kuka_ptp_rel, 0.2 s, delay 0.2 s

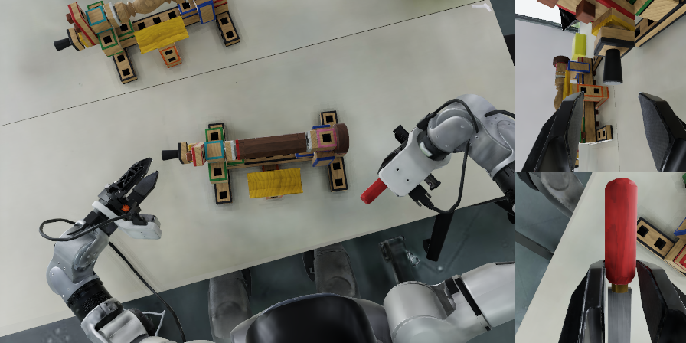R joints -129 -91 138 1 42 -29 77, 205 -203 137, -20 38 -90, 87 49 1, 20. L joints -20 42 20 34 30 -74 -41, 310 184 93, 64 -73 -26, -34 3 -94, 40. Camera 146 32 834, 16 -4 -99, -22 -98 0

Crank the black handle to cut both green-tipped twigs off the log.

R: PTP_REL {A1 12.54, A2 -0.27, A3 -7.04, A4 6.71, A5 0.85, A6 -0.76, A7 -2.07}
R: GRIP(0.0)
L: PTP_REL {A1 0.03, A2 0.05, A3 -0.01, A4 -0.03, A5 0.00, A6 0.01, A7 0.02}
L: GRIP(40.9)
